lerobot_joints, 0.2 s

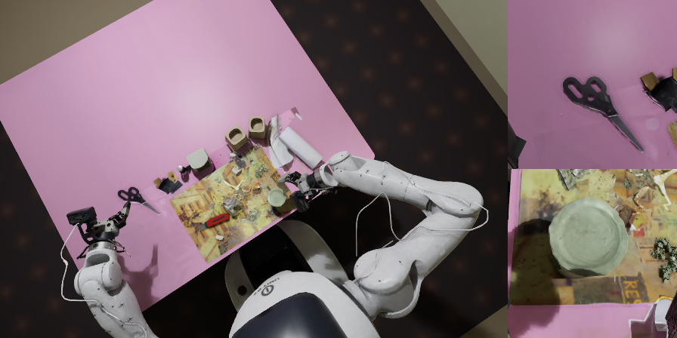R joints -54 -9 25 -109 -74 -37 -16, 290 -202 112, 11 79 -61, 98 3 21, 115. L joints 69 -56 -90 -97 48 -11 -51, 565 335 232, 80 -25 -54, -28 -96 3, 120. Camera 316 -76 1202, 11 -7 -99, -53 -85 0
{"right_j1.pos": -54.2, "right_j2.pos": -8.5, "right_j3.pos": 24.7, "right_j4.pos": -109.1, "right_j5.pos": -73.6, "right_j6.pos": -37.0, "right_j7.pos": -15.9, "right_grip.pos": 96, "left_j1.pos": 69.0, "left_j2.pos": -55.5, "left_j3.pos": -89.6, "left_j4.pos": -97.0, "left_j5.pos": 47.9, "left_j6.pos": -11.1, "left_j7.pos": -51.2, "left_grip.pos": 100}

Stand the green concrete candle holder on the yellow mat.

{"right_j1.pos": -60.2, "right_j2.pos": 1.3, "right_j3.pos": 20.9, "right_j4.pos": -115.0, "right_j5.pos": -85.7, "right_j6.pos": -14.3, "right_j7.pos": -25.5, "right_grip.pos": 96, "left_j1.pos": 69.0, "left_j2.pos": -55.5, "left_j3.pos": -89.6, "left_j4.pos": -97.0, "left_j5.pos": 47.9, "left_j6.pos": -11.1, "left_j7.pos": -51.2, "left_grip.pos": 100}
